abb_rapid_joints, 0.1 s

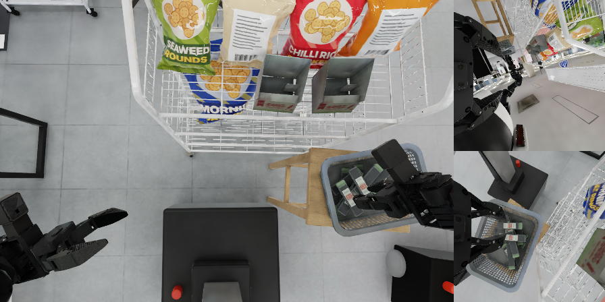R joints -18 -78 40 -117 -87 72 -19, 253 -383 9, 0 0 -100, 49 -87 0, 39. L joints 29 20 29 -114 41 70 -89, 218 190 186, 29 -94 16, -38 4 92, 94. Camera 300 6 697, 11 -3 -99, -2 -100 3
T_ROB_R: MoveAbsJ [-17.9,-78.0,39.5,-116.6,-87.5,71.9,-19.0], vmax, fine, tool0;
T_ROB_R: g_MoveTo 39.4;
T_ROB_L: MoveAbsJ [28.7,19.6,28.9,-113.9,40.9,69.8,-89.1], vmax, fine, tool0;
T_ROB_L: g_MoveTo 93.6;

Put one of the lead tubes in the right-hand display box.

T_ROB_R: MoveAbsJ [-18.5,-72.7,41.4,-112.5,-82.8,72.1,-18.3], vmax, fine, tool0;
T_ROB_R: g_MoveTo 36.6;
